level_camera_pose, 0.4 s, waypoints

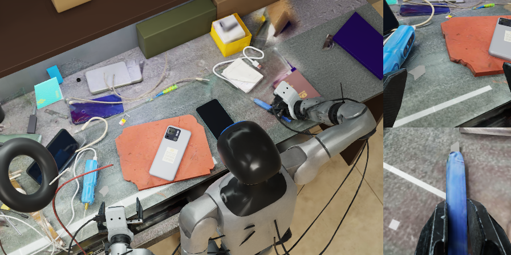R 241 1420 815, -64 66 39, 57 6 82, 15. L -187 1349 485, -8 26 96, 99 -4 10, 82. Camera 1431, 0 88 47, 100 0 0
R560855454436566539557506582015 L453837371492526596599496510082

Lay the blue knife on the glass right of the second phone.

R560855454436566539557506582036
